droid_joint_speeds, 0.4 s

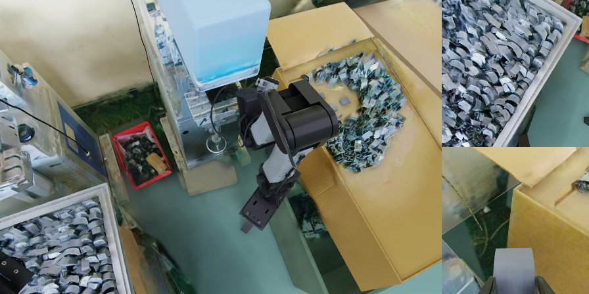R joints -33 90 9 49 37 23, 195 -472 35, 25 -87 -43, -96 -26 -4, 21. L joints 12 77 97 -85 5 11, 270 271 296, 44 0 -90, 1 -100 0, 98. Camera 0 22 808, 23 -32 -92, -79 -61 1

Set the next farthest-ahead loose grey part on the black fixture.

[0.23, -0.03, -0.16, 0.28, -0.26, -0.24, 0.86, 0.00, 0.00, 0.00, 0.00, 0.00, 0.00, 0.00]
